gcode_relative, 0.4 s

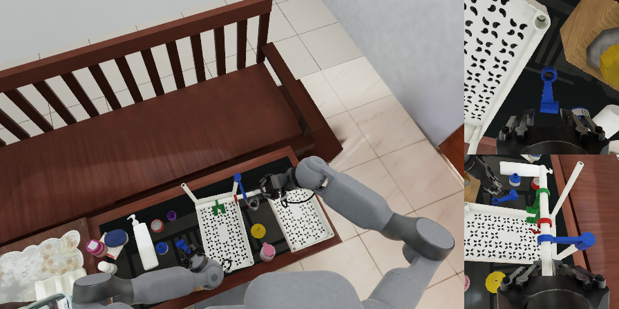R 487 -34 276, 10 54 -84, 94 22 25, 15. L 327 243 67, 43 36 -83, -67 74 -2, 41. Camera 65 52 1461, 44 -1 -90, -3 -100 -1

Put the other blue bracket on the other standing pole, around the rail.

T1 G91 G1 X0.0 Y0.0 Z0.0 A0.0 B0.0 C0.0 S0.0
T2 G91 G1 X-3.9 Y-3.3 Z-2.9 A1.0 B0.0 C-0.6 S39.7
